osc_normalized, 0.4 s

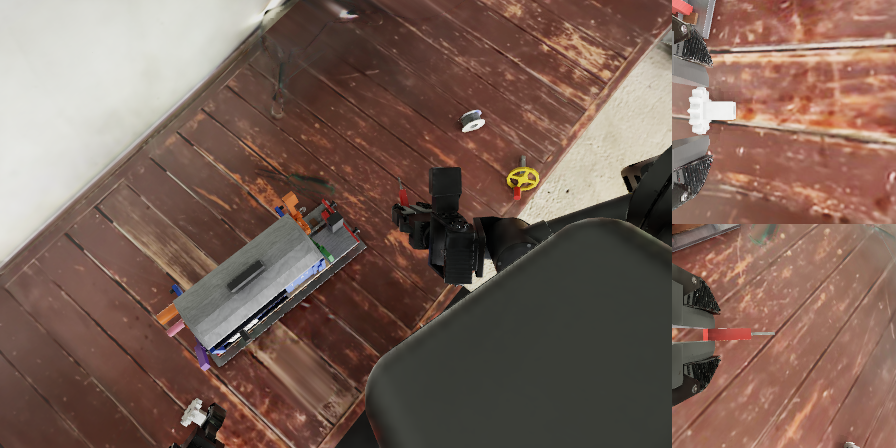R 248 -261 75, 49 -31 -81, -66 -74 -12, 11. L 272 327 67, 28 2 -96, -9 100 0, 45. Camera 180 48 953, 18 -20 -96, -75 -66 0

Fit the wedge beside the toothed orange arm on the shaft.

[0.218, 0.272, 0.223, 0.420, 0.108, -0.165, 1.00, 0.000, 0.000, 0.000, 0.000, 0.000, 0.000, -0.10]
